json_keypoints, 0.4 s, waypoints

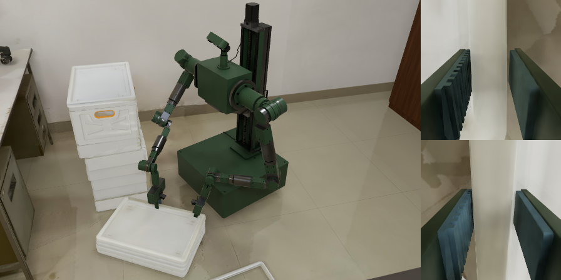R 527 -31 101, 0 0 -100, 80 60 0, 27. L 379 164 103, 16 -23 -96, -80 -59 0, 25. Base. Head -9 49. Camera 1205 1452 1666, -48 -67 -56, -81 58 0
{"right": {"points": [526.6, -31.4, 220.8, 508.1, -45.5, 100.7, 545.7, -17.4, 100.8]}, "left": {"points": [359.6, 190.9, 218.7, 361.4, 150.4, 103.5, 397.3, 177.0, 103.4]}, "base": [0.0, 0.0, 0.000], "head": [-0.149, 0.851]}

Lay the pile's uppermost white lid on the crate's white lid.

{"right": {"points": [525.4, -31.2, 227.7, 517.3, -37.3, 107.7, 533.4, -25.3, 107.7]}, "left": {"points": [359.2, 191.7, 225.3, 370.4, 158.8, 109.9, 386.4, 170.7, 109.8]}, "head": [-0.148, 0.849]}
